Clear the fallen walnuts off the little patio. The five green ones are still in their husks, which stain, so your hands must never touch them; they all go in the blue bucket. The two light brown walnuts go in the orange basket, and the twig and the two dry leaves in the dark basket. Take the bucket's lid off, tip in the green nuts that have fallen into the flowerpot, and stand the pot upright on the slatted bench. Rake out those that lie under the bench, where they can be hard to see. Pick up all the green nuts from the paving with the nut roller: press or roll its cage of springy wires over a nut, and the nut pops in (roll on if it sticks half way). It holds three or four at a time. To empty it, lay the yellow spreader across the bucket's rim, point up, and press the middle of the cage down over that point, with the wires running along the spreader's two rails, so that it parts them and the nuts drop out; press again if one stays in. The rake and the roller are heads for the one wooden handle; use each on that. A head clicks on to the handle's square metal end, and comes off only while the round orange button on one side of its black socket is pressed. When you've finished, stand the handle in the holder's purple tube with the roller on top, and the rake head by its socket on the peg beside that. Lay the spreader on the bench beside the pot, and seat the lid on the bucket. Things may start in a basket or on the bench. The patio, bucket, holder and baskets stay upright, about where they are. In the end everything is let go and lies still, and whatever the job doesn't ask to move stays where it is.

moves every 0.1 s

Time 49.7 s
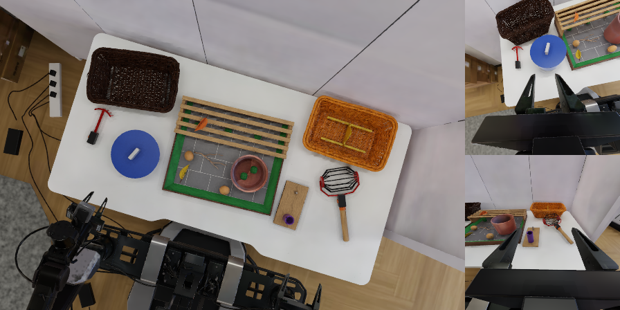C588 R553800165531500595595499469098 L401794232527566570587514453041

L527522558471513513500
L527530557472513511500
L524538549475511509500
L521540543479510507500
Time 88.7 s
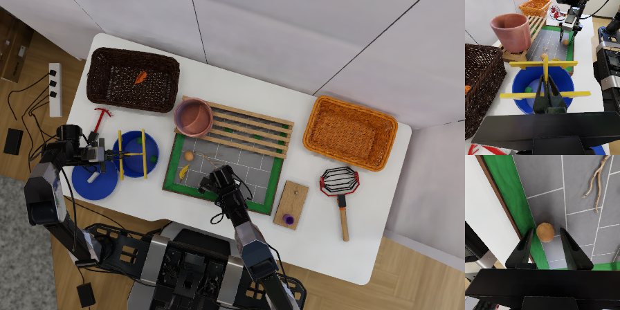C588 R491848231485598508545500589047 L415818261594534506506501400004

R499504499500499500460
R500502499500499500460
R499501499500500500471
R499501499500500500471
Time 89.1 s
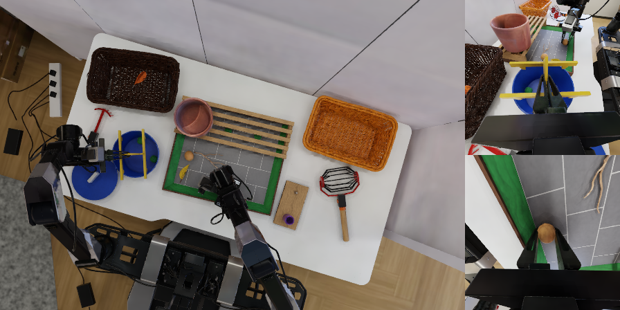C588 R491849231484598508545500589031 L415818261594534506506501400004

R499501499500499500471
R500488499
R500474499
R500468500
R499466504
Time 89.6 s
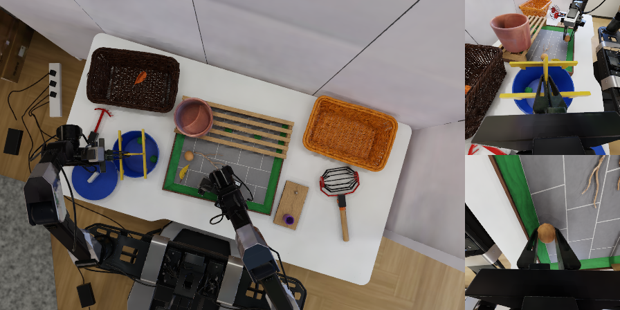C588 R492843229486599505545502589031 L415818261594534506506501400004

R499478503
R500490502
R500496501
R500497500
R501497501
R500496501
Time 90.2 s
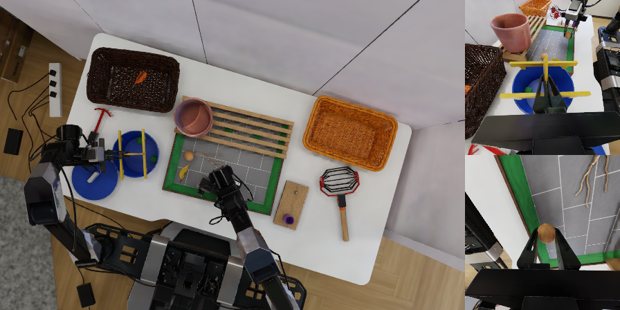C588 R491839230485599506545501589031 L415818261594534506506501400004

R500497501
R500497501
hold
hold
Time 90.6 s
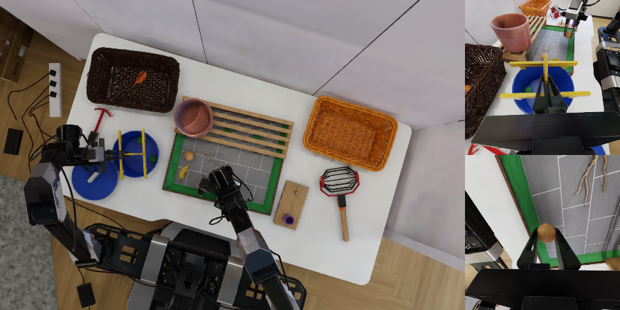C588 R491839230485599507545501589031 L415818261594534506506501400004

hold
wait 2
R512497506503507500490 L501508501
R523494512506514501490 L501516502
R542487522511524502490 L501519501
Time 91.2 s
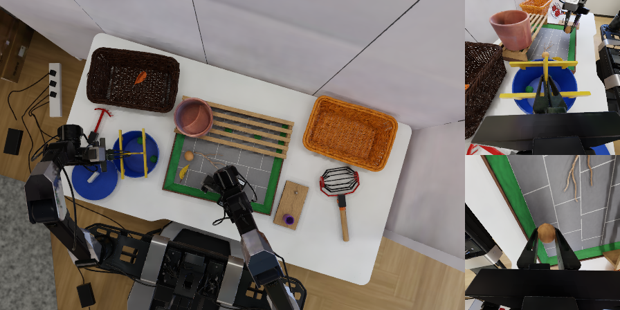C588 R496837234485598515555496583031 L415821262594534506506501400004

R554484528514530502490 L501517500
R560482530515533503490 L502509499499500500527
R560483530514534503490 L501503499499500500527
R561484530514534503490 L501500499500501500519
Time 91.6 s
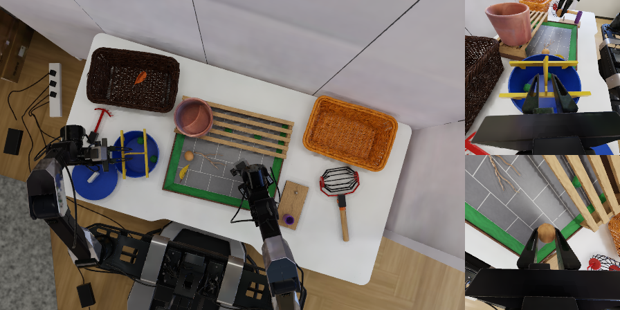C588 R518830246494592540586484548031 L415825262594533506507500400027

R560484530515533503490
R561484530515533503490 L490491499
R561485530515533502490 L480483499
R561488530514531502490 L475470500498496503513
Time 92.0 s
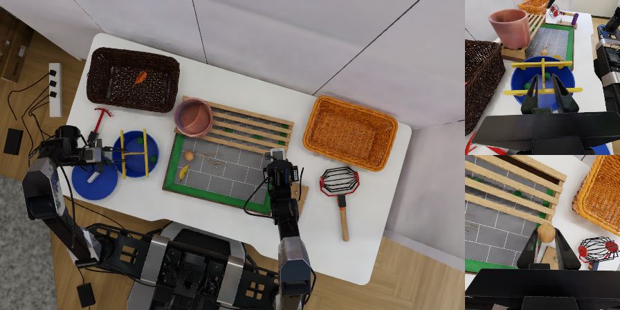C588 R541823258514581557598482501031 L411820261594533505506499400031

R561491530513530502490 L478463498495494507513
R563497529512529502490 L496461496495492510507
R563500529511527502490 L512465496495490512500
R564504528510525502490 L525476492496491514500
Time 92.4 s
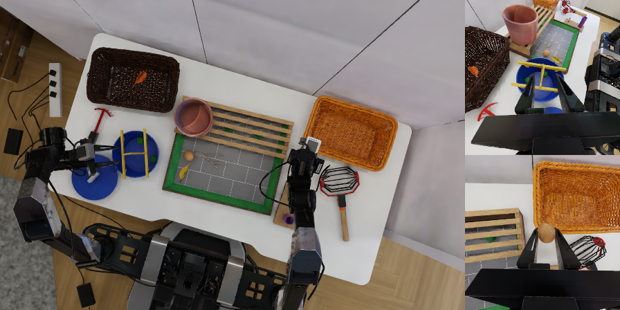C588 R565819269535571561592488461031 L410808261587548514522488403041

R565506528510523501490 L529484489495491515500
R565510526509523501490 L533494488492489517500
R564512526509522501490 L537499487490487519500
R555523524507518501490 L543505485489486522500
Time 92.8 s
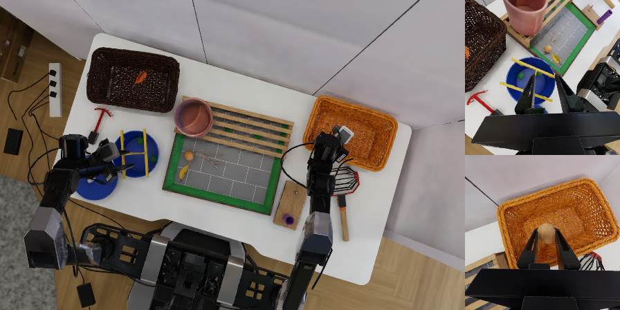C588 R588821280552564557576497435031 L421807257567571521546482413041

R548533521505514500490 L547509484487485523500
R531546515502508500490 L550514484486485523500
R519552511500504501490 L550518484485485524500
R510543507 L549531484484485525500
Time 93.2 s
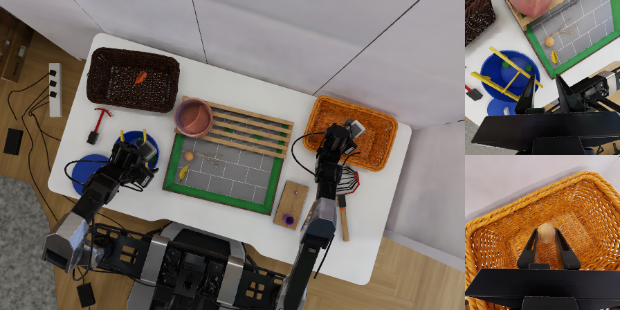C588 R599836286557562554569499428031 L438813252534592518574486434041

R507533505 L549539484484485524500
R505517502501501500520 L542548486485487521500
R503505501501501500520 L535553488487490518500
R502501500500500500517 L523543492491493513500
